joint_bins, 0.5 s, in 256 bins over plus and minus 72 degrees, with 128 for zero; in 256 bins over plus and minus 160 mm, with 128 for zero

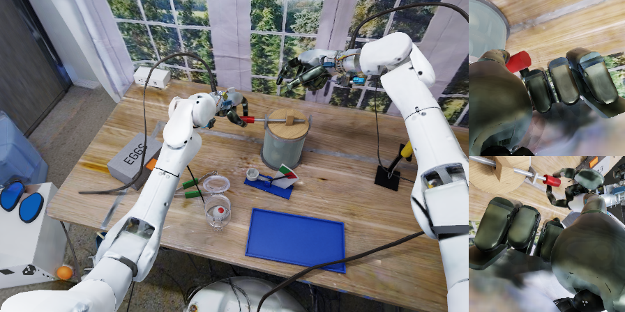R joints 13 -17 -43 -46 1 -5 59, 704 9 339, -39 64 -66, -92 -21 34, 52, tips -37 -135 243, -35 -200 244, -13 -141 144, 13 -141 142, 25 -150 134. L joints 27 11 14 -87 65 8 -54, 706 110 184, 7 -35 -93, 98 22 0, 18, tips -34 152 235, -35 184 235, -10 148 141, 10 148 135, 28 157 124. Camera 38 19 895, 59 11 -80, 19 -98 0

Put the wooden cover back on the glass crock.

128 128 128 128 128 128 128 150 128 128 128 128 127 128 128 128 128 128 128 128 128 128 128 126 128 132 129 127 132 129 0 128 128 128 128 128 128 128 128 128 128 128 128 128 128 128
